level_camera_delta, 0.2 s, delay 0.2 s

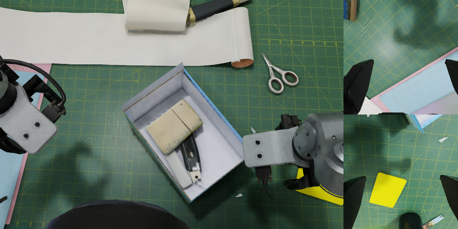R 197 586 95, 0 100 -1, -3 1 100, 80. L -215 543 133, 19 97 -18, -67 -1 -74, 81. Camera 695, 0 96 28, 100 0 0

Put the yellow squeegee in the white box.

R582548474499529499501 L500500500500500500501
